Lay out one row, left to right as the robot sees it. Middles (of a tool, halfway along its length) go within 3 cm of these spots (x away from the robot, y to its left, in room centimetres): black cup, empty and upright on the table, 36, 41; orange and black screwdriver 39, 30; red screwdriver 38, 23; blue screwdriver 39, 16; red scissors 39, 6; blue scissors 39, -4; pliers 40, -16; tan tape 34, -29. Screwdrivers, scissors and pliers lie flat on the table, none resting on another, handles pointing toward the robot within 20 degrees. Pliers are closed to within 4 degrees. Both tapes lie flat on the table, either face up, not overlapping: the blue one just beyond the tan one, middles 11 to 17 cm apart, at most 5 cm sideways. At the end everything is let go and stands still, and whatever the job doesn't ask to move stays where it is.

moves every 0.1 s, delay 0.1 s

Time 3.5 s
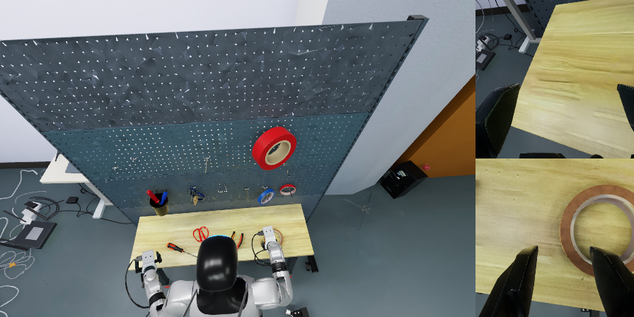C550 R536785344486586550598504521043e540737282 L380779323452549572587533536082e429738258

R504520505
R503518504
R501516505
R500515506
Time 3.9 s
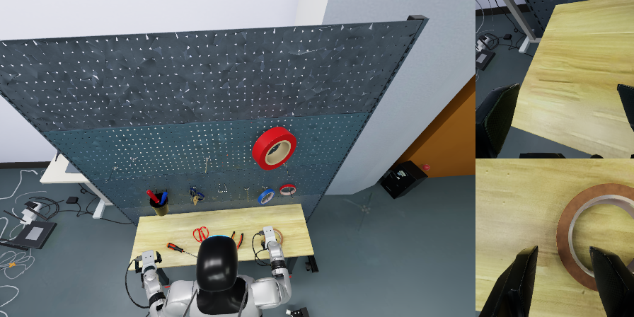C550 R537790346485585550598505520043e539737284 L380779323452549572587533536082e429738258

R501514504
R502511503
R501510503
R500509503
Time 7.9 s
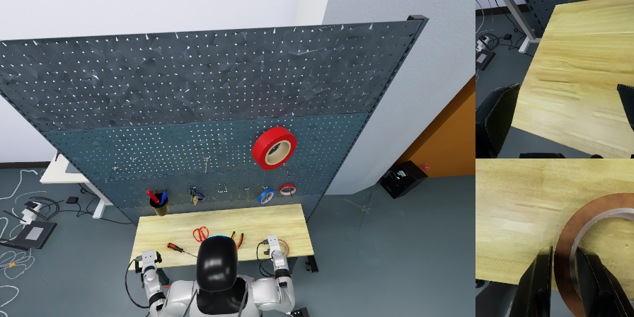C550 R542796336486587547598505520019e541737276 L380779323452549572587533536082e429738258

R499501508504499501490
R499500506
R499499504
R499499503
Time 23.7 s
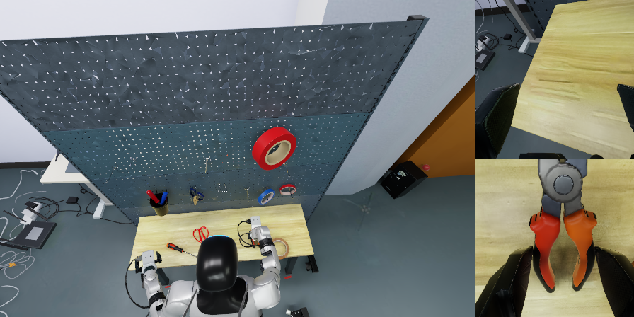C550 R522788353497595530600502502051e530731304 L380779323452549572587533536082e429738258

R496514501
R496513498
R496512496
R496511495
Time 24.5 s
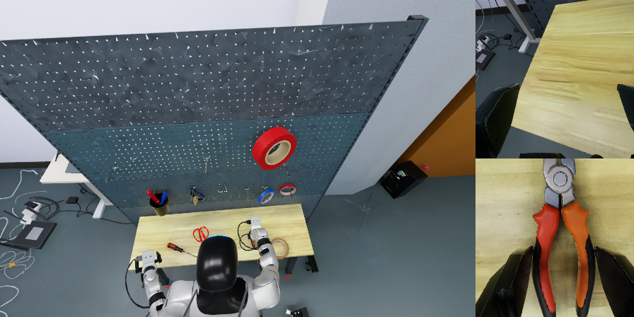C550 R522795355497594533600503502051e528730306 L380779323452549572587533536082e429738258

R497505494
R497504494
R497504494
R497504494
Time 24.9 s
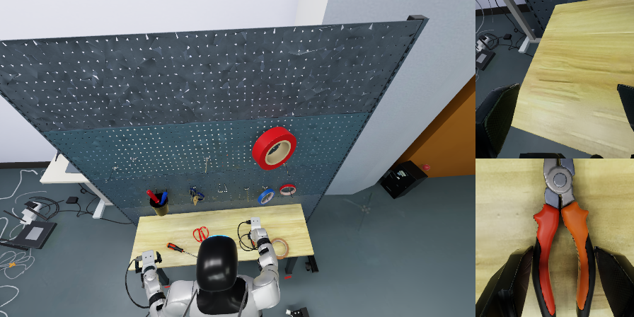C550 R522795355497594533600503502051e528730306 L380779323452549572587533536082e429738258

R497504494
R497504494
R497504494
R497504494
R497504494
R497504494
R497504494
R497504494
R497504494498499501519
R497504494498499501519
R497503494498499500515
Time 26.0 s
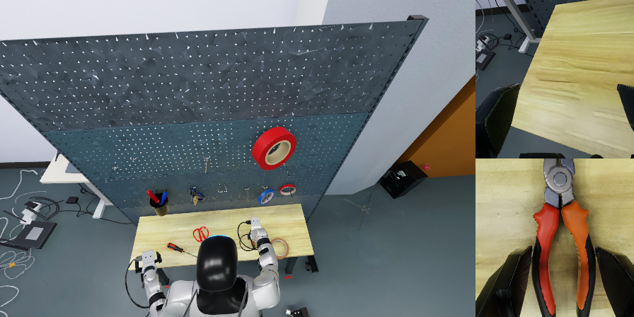C550 R522796354496595531600503502059e528730306 L380779323452549572587533536082e429738258

R497498501
R497498502
R498499501
hold
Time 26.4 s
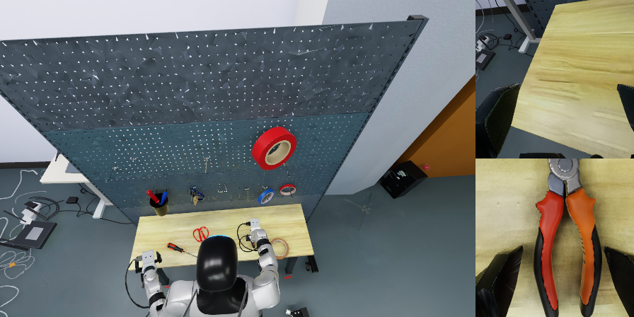C550 R521797353496595530600503502068e528731306 L380779323452549572587533536082e429738258

R500493499
R500487496
R499482495
R501480496
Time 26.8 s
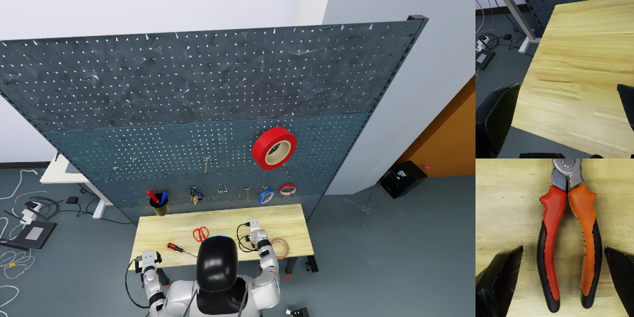C550 R521795351497595530600503503068e529732304 L380779323452549572587533536082e429738258

R501473496502499501475
R502467495503498500475
R503468503508493498486
R506473511511488495500
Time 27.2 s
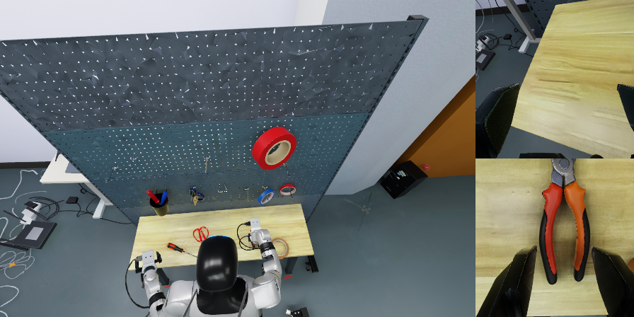C550 R521786350496595532600502506044e532733300 L380779323452549572587533536082e429738258

R507478516514485492500
R505480515514484492500
R507480516515485491500
R508480517515486490500
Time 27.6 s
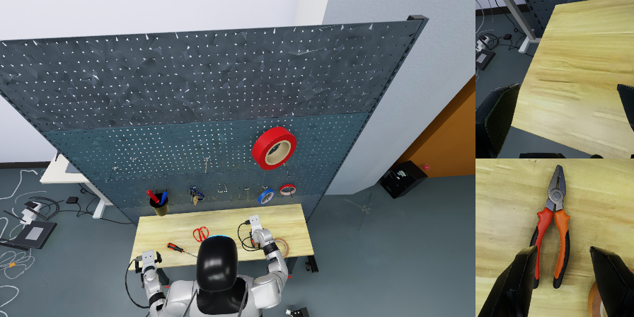C550 R524778355497589546597492522044e538732299 L380779323452549572587533536082e429738258

R506480517515486490500
R507480517515487489500
R507479517515487489500
R507479517515488488500
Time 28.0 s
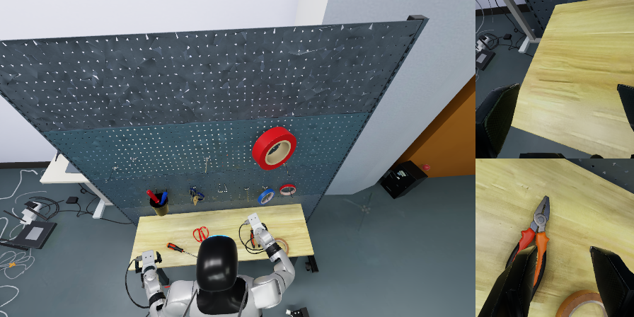C550 R526772360498580560590475536044e543728299 L380779323452549572587533536082e429738258

R508478518515488488500
R509477519516489487500
R508475520516489486500
R508474520516490486500
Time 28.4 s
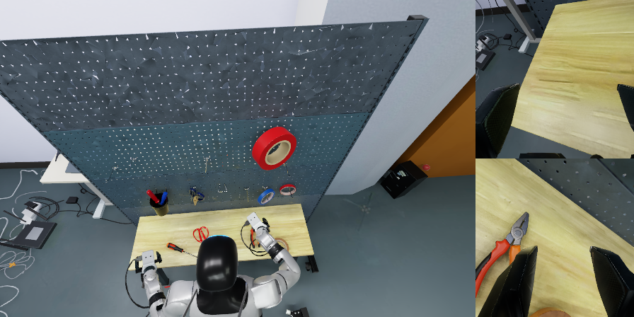C550 R528765365499570571579457544044e547725298 L380779323452549572587533536082e429738258

R510474520516490485500
R509475520516491485500
R509475520516492485500
R510475519516493485500
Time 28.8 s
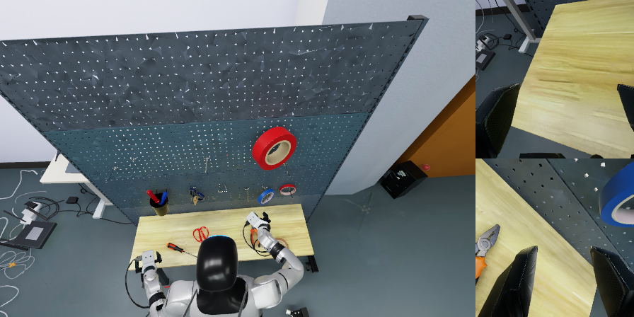C550 R529758371499557582564437545044e549722299 L380779323452549572587533536082e429738258

R512479516513496487500
R510482513511497490500
R508487510507499494500
R508489507505501497500
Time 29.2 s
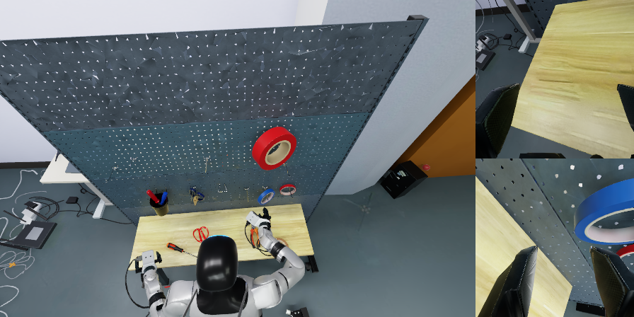C550 R530754374499548588552425541044e550721300 L380779323452549572587533536082e429738258

R507490506504502498500
R507491506503502499500
R507491505503502499500
R506491505503501499500
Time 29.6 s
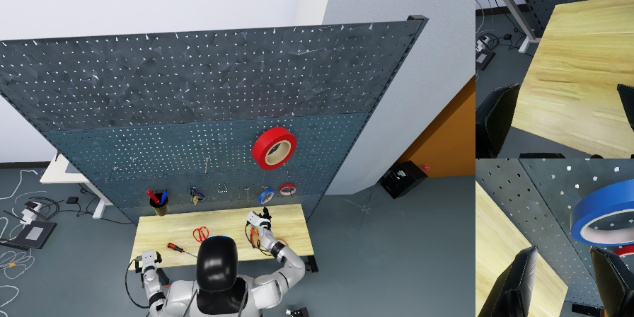C550 R530753375499546589551424540044e550720300 L380779323452549572587533536082e429738258

R506493504503501499500
R504495503
R502497502
hold
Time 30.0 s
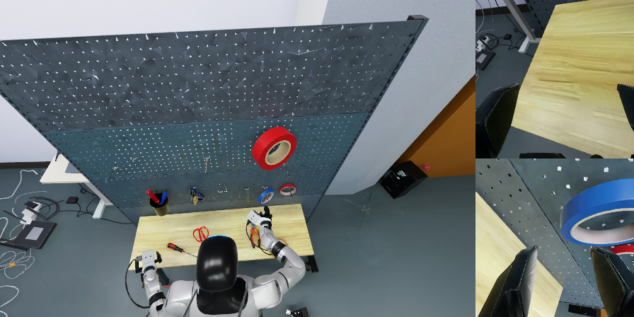C550 R531752376500544590550422538044e550720300 L380779323452549572587533536082e429738258

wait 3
R500501510501499501500
R500502518502497502500
R500504516502497501500
R498508512
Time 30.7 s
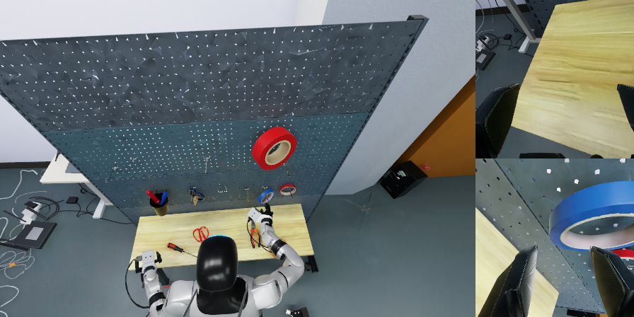C550 R532751380499542591551422536044e549720302 L380779323452549572587533536082e429738258

R497508511
R497507511
R498507509
R498506506
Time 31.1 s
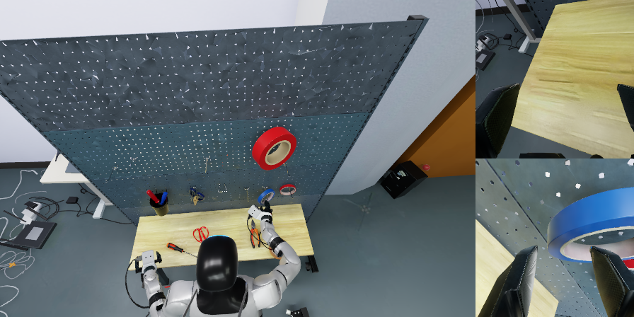C550 R532752384498541591551422536044e546720304 L380779323452549572587533536082e429738258

R498506506
R497505506
R497506507
R497505505
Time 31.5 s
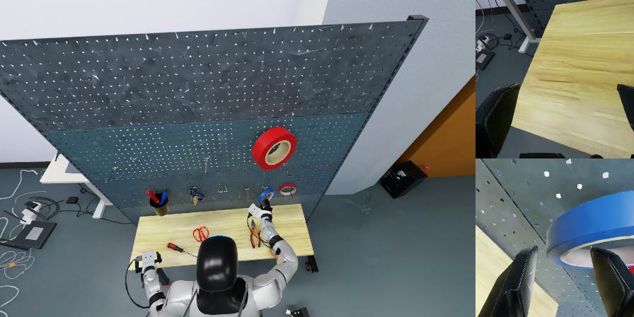C550 R532753387499541591551422536044e544721306 L380779323452549572587533536082e429738258

R496505502499499501460
R496503500499499501460
R495502500499498501472
R495502500499499501484
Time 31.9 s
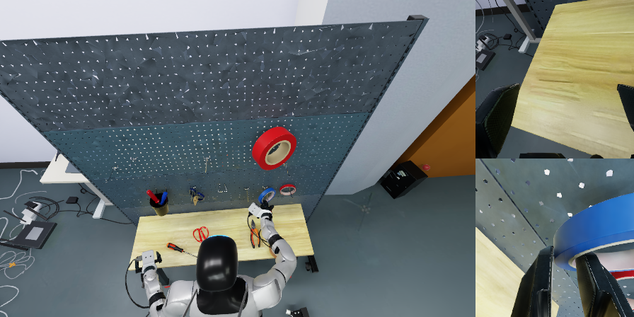C550 R533754388498541591551422536017e543721307 L380779323452549572587533536082e429738258

R495501500500499500484
R497500500500500500484
hold
hold
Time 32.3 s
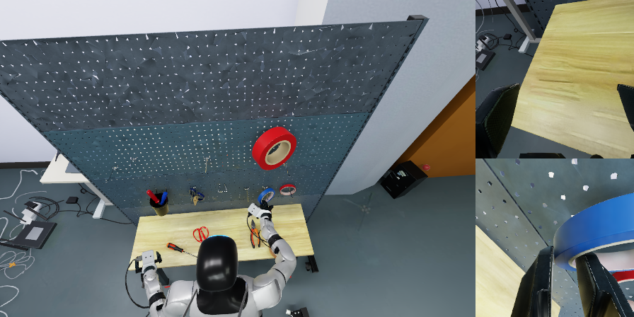C550 R532755388498542591550422537017e543721307 L380779323452549572587533536082e429738258

hold
hold
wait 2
R500492494
R501483489
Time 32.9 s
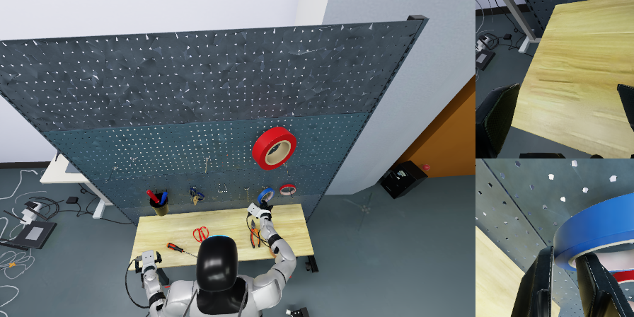C550 R531754388498542591550422537017e544721306 L380779323452549572587533536082e429738258

R499483475
R502489465
R500494471
R498492472
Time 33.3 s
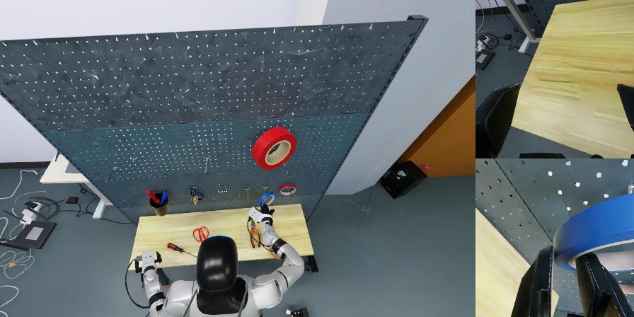C550 R532750379497543590550422538017e550719301 L380779323452549572587533536082e429738258

R502493467
R504494466
R506499472498499495490
R514506476496498488490
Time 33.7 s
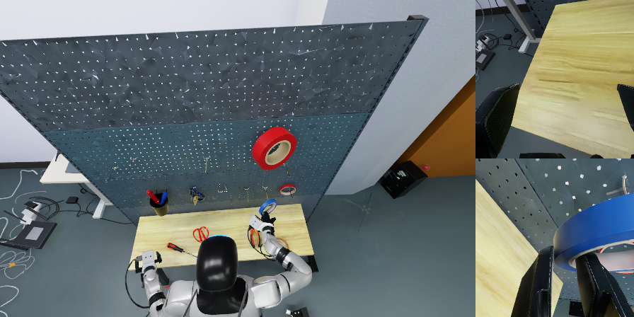C550 R532749368497543590550422538017e555718294 L380779323452549572587533536082e429738258

R520514481493497482490
R522519486492496479490
R522523489490496478490
R523522491490496477490
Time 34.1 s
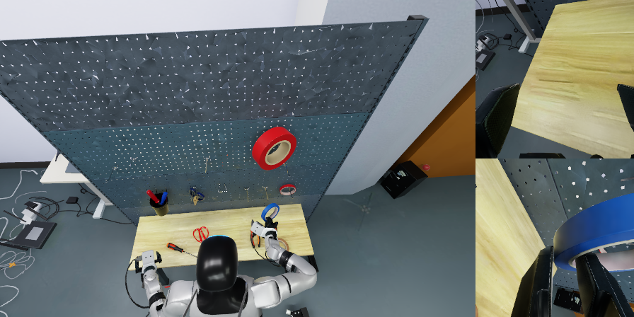C550 R536753362502550587533418546017e558714293 L380779323452549572587533536082e429738258

R524522491489495477490
R524522491489494477490
R523523492488494477490
R522523493488494478490
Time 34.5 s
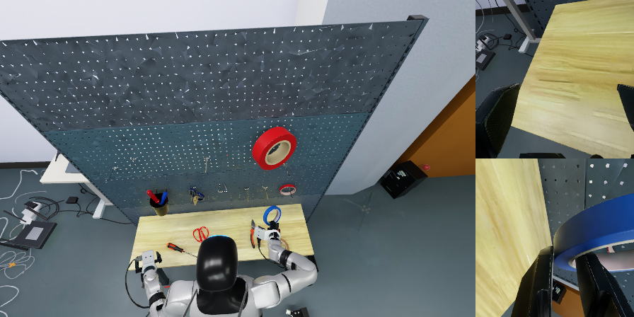C550 R541759361508558581509419558017e558712295 L380779323452549572587533536082e429738258

R522524494487494478490
R519524494487493479490
R517525495486492479490
R517523496486491479490
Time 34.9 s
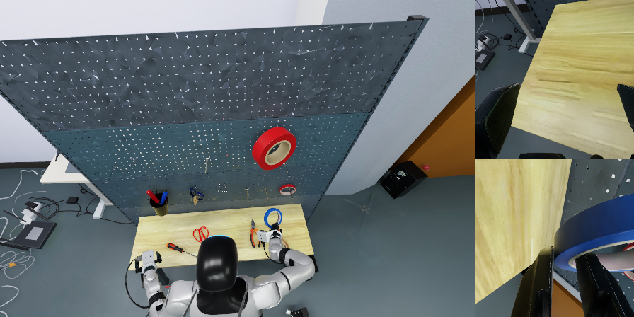C550 R545766361516566573485428568017e556711299 L380779323452549572587533536082e429738258

R517524496486491480490
R516523497486491480490
R515523498485490481490
R515522500485490481490
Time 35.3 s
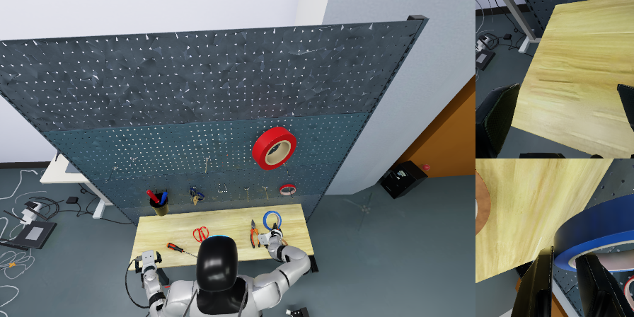C550 R546773361521572566465443574017e553712303 L380779323452549572587533536082e429738258

R516522500485490481490
R515522500485489481490
R516520501485489482490
R516519502484489482490
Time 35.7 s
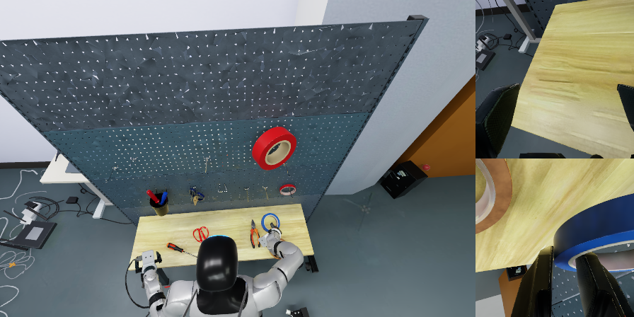C550 R546781363526579556443467575017e547714308 L380779323452549572587533536082e429738258

R516519501488493485490
R516517500492496489490
R517513499495498492490
R516511498496499493490
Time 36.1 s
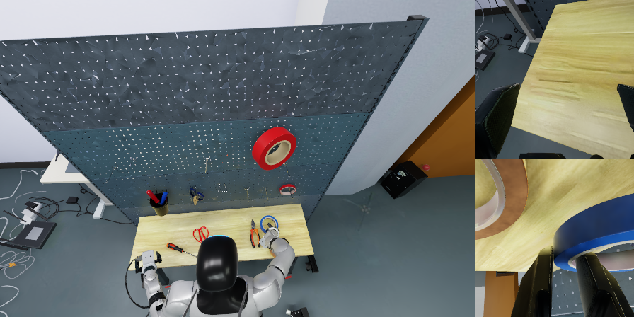C550 R546788364530582549432483571017e541718311 L380779323452549572587533536082e429738258

R514510497498500495490
R514508497499501495490
R513508497499501496490
R511509497499501497490
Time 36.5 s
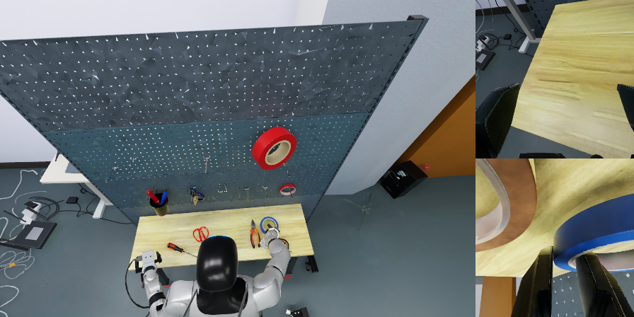C550 R546792364531582547430486570017e537721311 L380779323452549572587533536082e429738258

R513506497500501497490
R515502497500502496490
R512501498500502497490
R510501497499502497490
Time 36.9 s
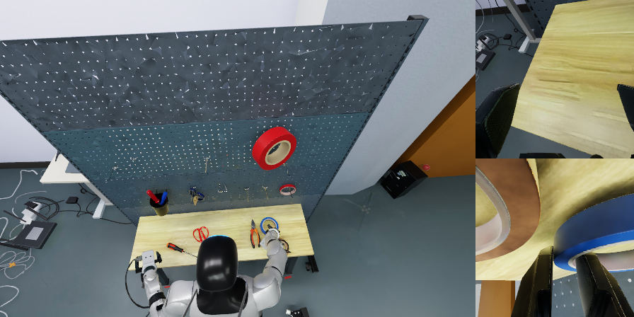C550 R547794364532582548430486570017e534723310 L380779323452549572587533536082e429738258

R510501496499501497490
R511500496499501497490
R512500497500501497490
R510499497500501497490
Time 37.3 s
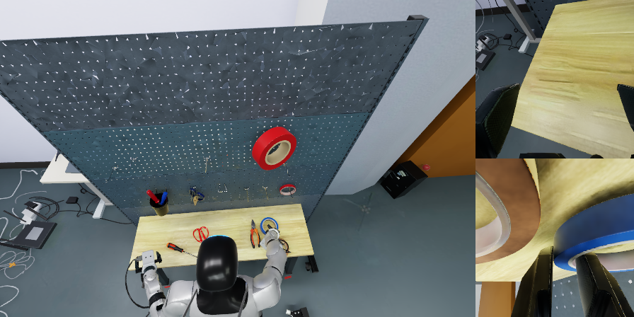C550 R547794364531582547430487570017e534724310 L380779323452549572587533536082e429738258

R508499498
hold
hold
hold
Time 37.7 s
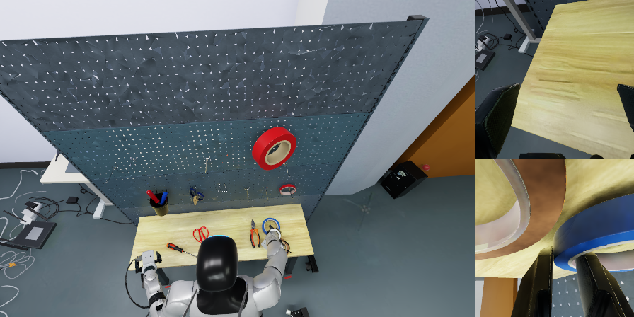C550 R549794364534581547430488570017e535724310 L380779323452550572587533536082e429738258

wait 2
R499500500500500500514
R499500500500500500514
R499500500500500500512
hold
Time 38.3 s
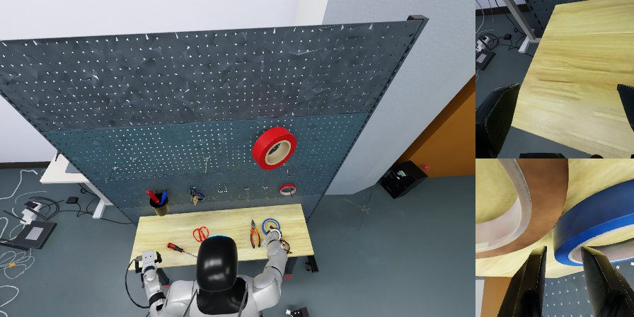C550 R549794364534581547430488570029e535724310 L380779323452550572587533536082e429738258

hold
hold
hold
R499497499 L502500501496502503465
R497493498 L505500503493503505465
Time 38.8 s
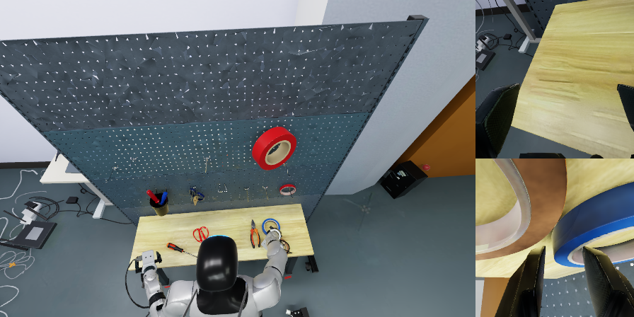C550 R549794363534581547430488571030e535723310 L380779323452550572587533536075e429738258

R494491497 L508500504487505509478
R494489498 L510499505484507511500
R491490497 L511499505481508513500
R491490497 L512500505481508513500
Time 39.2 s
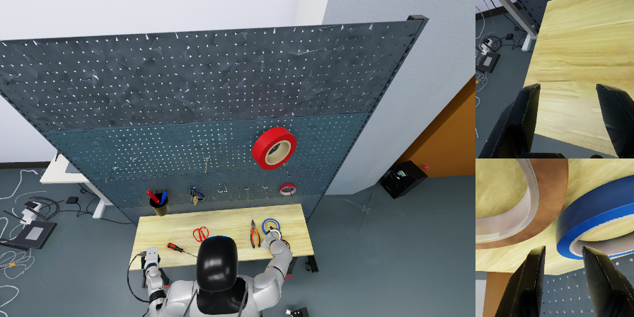C550 R548791362535582546431489571030e539720310 L382778325452555568586545524047e427737259

R491488497 L511501505481508513500
R490486496 L511500506481509512500
R495475495 L511500505481509512500
R499466493 L512500504481509511500
